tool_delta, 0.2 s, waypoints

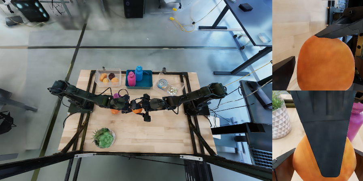R 13 744 195, -86 51 2, 2 0 100, 64. L 10 740 194, 87 50 -1, 50 -87 -1, 79. Camera 933, 0 91 42, 100 0 0

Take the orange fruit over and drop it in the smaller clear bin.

R500500500500500500459 L499500500500500500501
